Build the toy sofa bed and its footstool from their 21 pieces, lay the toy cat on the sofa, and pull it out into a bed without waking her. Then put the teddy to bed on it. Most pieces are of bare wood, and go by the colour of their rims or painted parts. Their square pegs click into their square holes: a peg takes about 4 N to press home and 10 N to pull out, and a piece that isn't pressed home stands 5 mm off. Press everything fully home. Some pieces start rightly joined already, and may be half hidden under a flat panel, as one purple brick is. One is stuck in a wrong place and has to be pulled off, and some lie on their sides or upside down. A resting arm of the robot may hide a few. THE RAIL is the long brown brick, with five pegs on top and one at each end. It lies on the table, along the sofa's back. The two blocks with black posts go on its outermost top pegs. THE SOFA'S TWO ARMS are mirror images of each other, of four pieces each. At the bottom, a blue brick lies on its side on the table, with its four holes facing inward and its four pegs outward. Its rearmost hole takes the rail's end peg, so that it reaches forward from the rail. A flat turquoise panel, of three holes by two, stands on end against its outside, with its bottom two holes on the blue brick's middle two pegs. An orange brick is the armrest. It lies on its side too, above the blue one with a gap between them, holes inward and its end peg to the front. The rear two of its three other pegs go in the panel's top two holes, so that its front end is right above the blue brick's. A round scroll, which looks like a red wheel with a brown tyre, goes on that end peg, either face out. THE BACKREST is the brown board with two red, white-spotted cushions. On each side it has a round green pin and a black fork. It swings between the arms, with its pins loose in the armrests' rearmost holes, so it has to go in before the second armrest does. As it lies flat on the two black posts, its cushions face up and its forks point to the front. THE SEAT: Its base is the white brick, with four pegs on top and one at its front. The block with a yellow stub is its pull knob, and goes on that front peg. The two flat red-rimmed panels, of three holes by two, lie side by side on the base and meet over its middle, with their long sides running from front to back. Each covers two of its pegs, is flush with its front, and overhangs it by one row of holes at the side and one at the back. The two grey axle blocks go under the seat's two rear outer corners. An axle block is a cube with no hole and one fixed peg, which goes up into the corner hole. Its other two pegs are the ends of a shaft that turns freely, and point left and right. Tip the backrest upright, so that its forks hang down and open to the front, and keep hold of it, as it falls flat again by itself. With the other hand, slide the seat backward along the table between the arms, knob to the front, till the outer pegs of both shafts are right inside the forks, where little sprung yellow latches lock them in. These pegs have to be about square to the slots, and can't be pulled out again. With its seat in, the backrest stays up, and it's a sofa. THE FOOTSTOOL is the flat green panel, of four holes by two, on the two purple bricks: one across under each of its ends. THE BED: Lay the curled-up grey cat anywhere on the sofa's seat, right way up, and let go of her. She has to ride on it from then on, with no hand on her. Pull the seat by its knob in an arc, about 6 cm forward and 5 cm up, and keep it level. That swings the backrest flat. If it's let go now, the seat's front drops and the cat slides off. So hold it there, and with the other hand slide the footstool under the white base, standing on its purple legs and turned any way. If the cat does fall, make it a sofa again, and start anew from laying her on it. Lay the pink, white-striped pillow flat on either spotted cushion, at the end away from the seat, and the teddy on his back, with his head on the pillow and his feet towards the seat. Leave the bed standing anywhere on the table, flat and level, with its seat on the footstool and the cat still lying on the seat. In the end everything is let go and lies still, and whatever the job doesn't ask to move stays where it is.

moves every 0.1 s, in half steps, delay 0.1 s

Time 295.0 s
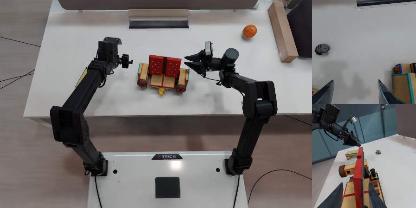C569 R535686376401500514514522596037 L456695387507571570599502488062

L472502533
L464504542503506497500
L446508548
L467504532
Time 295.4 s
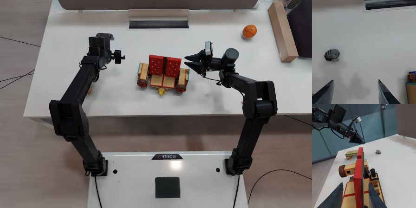C569 R535686376401500514514522596037 L447696394506571570599502489062

L472504533
L464504542
L446512548
L467510529
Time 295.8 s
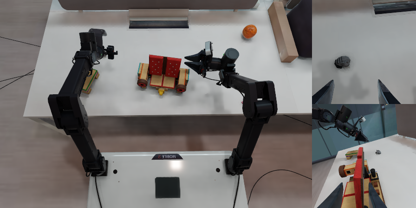C569 R535686376401500514514522596037 L438697401507570571599502489062

L476520527
L471528534
L457536539
L470544527
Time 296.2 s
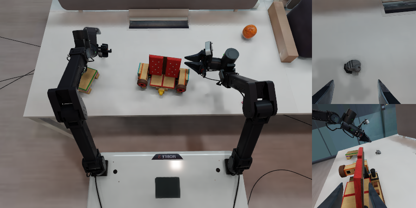C569 R535686376401500514514522596037 L430702407507572570599502489062

L495542517
L507540512
L508534509
L506524508
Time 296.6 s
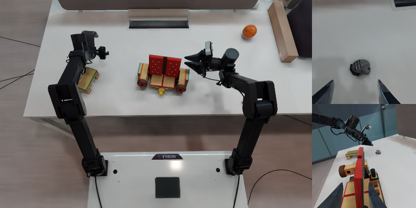C569 R535686376401500514514522596037 L426710409506572570599502489062

L508520509
L510518510
L509518508
L509518508
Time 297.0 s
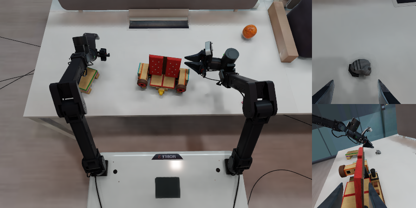C569 R535686376401500514514522596037 L426714409506571570599502489062

L509518508
L511518507
L509514505
L508508507
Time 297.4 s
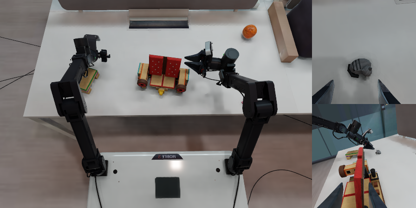C569 R535686376401500514514522596037 L426717410506571570599502489062

L507502505
L508502504
L508502504
L507500505
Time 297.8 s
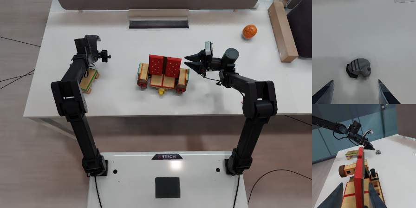C569 R535686376401500514514522596037 L426717410507571570599502488062

L505502503
L504502502
hold
hold
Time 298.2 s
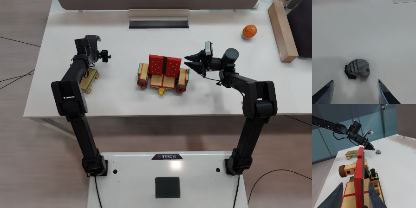C569 R535686376401500514514522596037 L427717410508571570599501488062

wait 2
L503514510500494500500
L505524519500492500500
L503520516500492500500
L497514513
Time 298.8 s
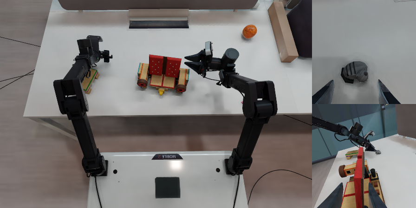C569 R535686376401500514514522596037 L429721412508571570599501488062

L494510515
L494514515
L496514511
L496508511
